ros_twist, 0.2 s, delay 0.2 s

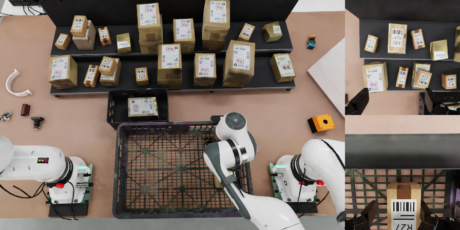R 124 -177 31, 0 1 -100, 0 -100 -1, 71. L 586 495 460, 7 -4 -100, 5 -100 5, 89. Camera -90 32 1040, 34 0 -94, -1 -100 -1

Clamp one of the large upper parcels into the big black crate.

right_twist: {linear: {x: 0.056, y: 0.032, z: 0.257}, angular: {x: 0.00, y: -0.07, z: 0.07}}
right_gripper: {position: 0.012}
left_twist: {linear: {x: 0.000, y: 0.000, z: 0.000}, angular: {x: 0.00, y: 0.00, z: 0.00}}
left_gripper: {position: 0.089}
